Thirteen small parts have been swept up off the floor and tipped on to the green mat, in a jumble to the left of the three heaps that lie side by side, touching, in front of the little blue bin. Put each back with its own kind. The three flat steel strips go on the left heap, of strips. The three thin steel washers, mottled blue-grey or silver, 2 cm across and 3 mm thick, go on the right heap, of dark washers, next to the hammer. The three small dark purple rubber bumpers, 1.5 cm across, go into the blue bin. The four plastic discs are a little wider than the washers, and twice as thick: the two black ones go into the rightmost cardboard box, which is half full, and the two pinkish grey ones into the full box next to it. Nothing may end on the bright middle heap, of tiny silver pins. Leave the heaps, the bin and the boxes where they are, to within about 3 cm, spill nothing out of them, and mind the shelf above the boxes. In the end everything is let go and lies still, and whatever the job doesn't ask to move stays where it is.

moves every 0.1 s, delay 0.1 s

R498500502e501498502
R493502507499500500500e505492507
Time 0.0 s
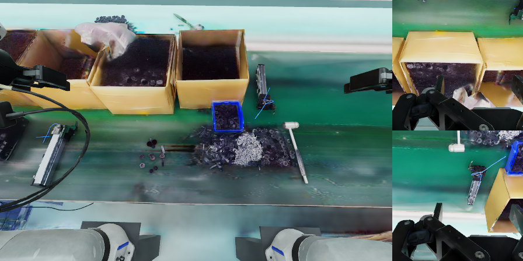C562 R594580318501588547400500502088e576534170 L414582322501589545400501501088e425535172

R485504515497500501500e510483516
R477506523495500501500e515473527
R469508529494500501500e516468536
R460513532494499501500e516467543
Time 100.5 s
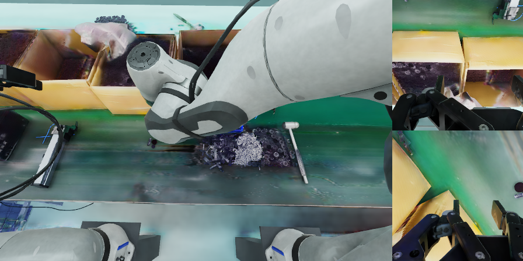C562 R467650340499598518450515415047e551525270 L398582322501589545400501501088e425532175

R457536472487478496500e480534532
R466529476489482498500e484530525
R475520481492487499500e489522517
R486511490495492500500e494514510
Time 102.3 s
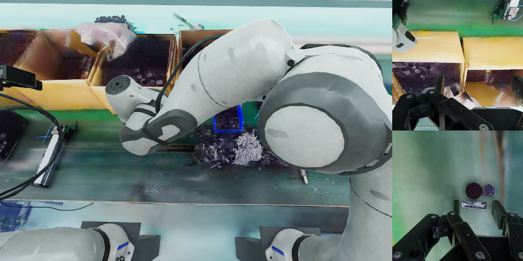C562 R450675328500600499481499402047e540544285 L398582322501589545400501501088e425532175

R499502501501499500460
R499502501501499500460
R499502501500500500460
R500502502500500500466
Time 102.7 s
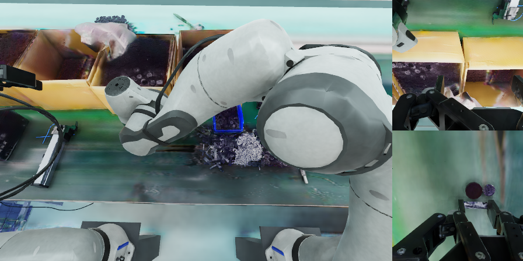C562 R450675328500600500482500402032e540544285 L398582322501589545400501501088e425532175

R500502501500500500468
R501502500500500500468
R501501500500500500468
R501501500
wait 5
R500479500
R500457500
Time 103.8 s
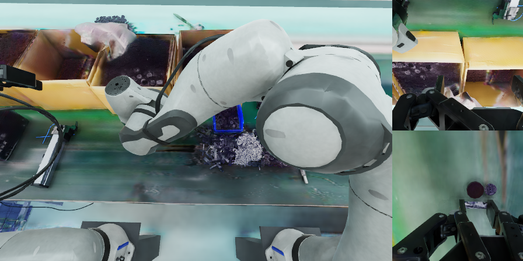C562 R450674328500600500482500402032e540543284 L398582322501589545400501501088e425532175

R501461499
R502483497
R500506497
R498502501
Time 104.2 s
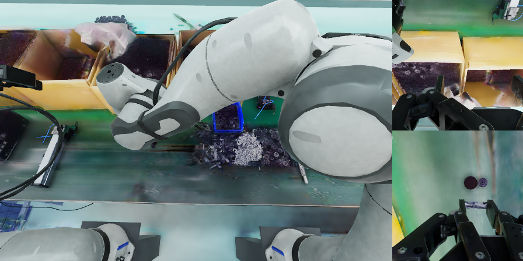C562 R450666328500600499482499402032e542539282 L398582322501589545400501501088e425532175

R499493501
R499494500
hold
hold
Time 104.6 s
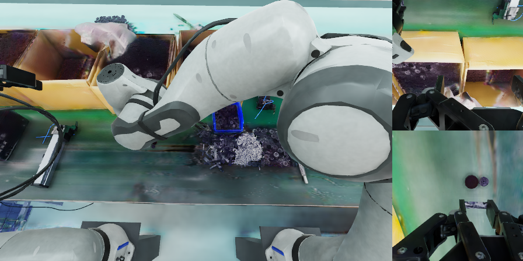C562 R450664328500600500482500402032e542539282 L398582322501589545400501501088e425532175

hold
R505501500500503500490e501497498
R520501501500510498490e503490492
R542500503502520496490e507479483
R560495504503529495490e512469473
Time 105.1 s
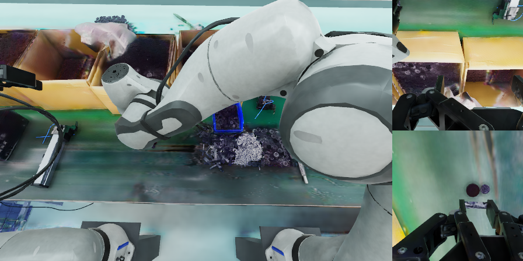C562 R459665329504600499466501406032e545535279 L398582322501589545400501501088e425532175

R573491504503536497490e517464466
R581488504503542499490e521464462
R584484501504546500490e525465459
R580482494504546502490e528469458
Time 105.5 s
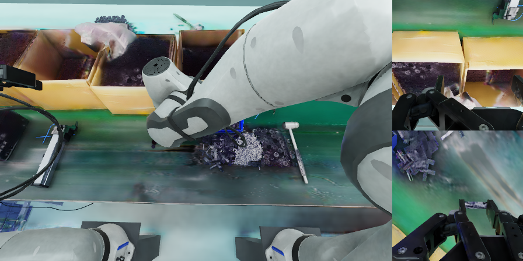C562 R492660332507600500418506444032e553522266 L398582322501589545400501501088e425532175

R570483490503544504490e529474460
R559487487501538505490e528480466
R542492487500529505490e522487475
R522495491500517503490e514493485
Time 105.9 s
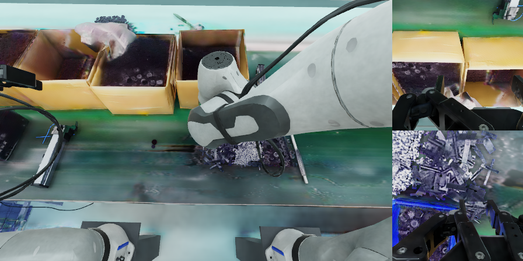C562 R517654327501600499400501497032e562513253 L398582322501589545400501501088e425532175

R506498496501506501490e505497494
hold
hold
hold
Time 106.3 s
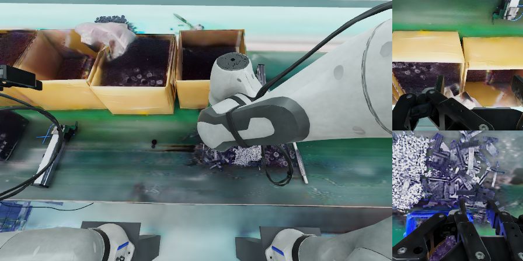C562 R519654326500600500400500503032e565512250 L398582322501589545400501501088e425532175

hold
R500515500
R500530500
R500531501
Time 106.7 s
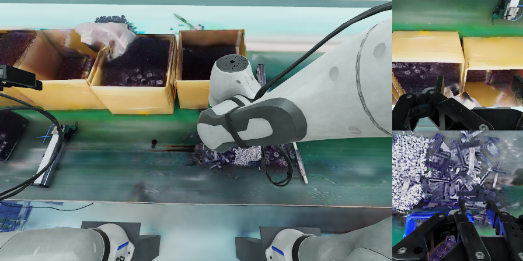C562 R519661326501600500400501503032e562514254 L398582322501589545400501501088e425532175

R498528501
R498527500
R499526500
R499513502500500501514
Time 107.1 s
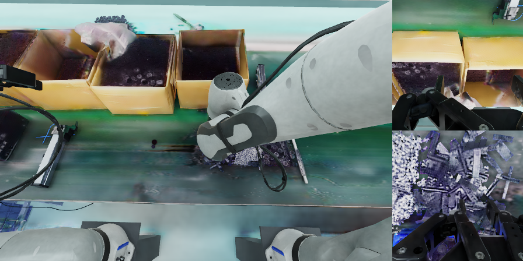C562 R519672326501600500400501503032e558517260 L398582322501589545400501501088e425532175

R499497502500500501509
R499494499499500500509
R500499498
R499483499
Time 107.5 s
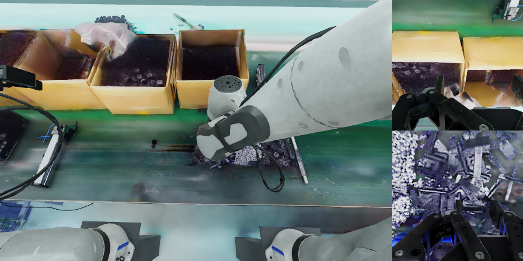C562 R519671326500600500400500503041e558517260 L398582322501589545400501501088e425532175

R499465500
R500453499500500500493
R502455497500500500493
R502478498500500500494
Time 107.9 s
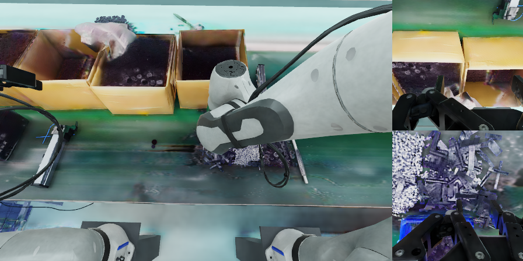C562 R519655327499600500400499503034e563513253 L398582322501589545400501501088e425532175

R501494498
R501504499
R500502500
hold
